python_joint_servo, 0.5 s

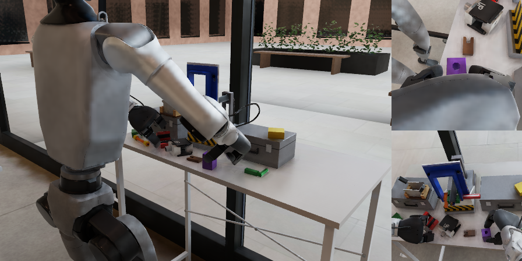R joints -24 -46 46 7 3 17 -5, 295 -107 36, -14 70 -70, 98 20 0, 39, tips -26 62 129, -27 110 126, -56 47 56. L joints -45 43 -75 37 97 -11 61, 302 130 21, 53 -5 -85, -35 -92 -17, 28, tips 11 60 125, 9 93 130, 44 34 51. Camera -389 -638 381, 72 62 -30, 65 -76 0
right.servo_j([-0.413, -0.805, 0.798, 0.126, 0.056, 0.297, -0.095])
right.gripper.move(0.039)
right.move_thumb(-0.026, 0.062, 0.129)
right.move_index(-0.027, 0.110, 0.126)
right.move_middle(-0.056, 0.047, 0.056)
left.servo_j([-0.793, 0.754, -1.305, 0.641, 1.699, -0.193, 1.057])
left.gripper.move(0.028)
left.move_thumb(0.011, 0.060, 0.125)
left.move_index(0.009, 0.093, 0.130)
left.move_middle(0.044, 0.034, 0.051)

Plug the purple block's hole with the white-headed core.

right.servo_j([-0.413, -0.805, 0.798, 0.129, 0.057, 0.296, -0.090])
right.gripper.move(0.045)
right.move_thumb(-0.026, 0.063, 0.129)
left.servo_j([-0.799, 0.726, -1.313, 0.700, 1.708, -0.185, 1.082])
left.gripper.move(0.029)
left.move_thumb(0.011, 0.061, 0.125)
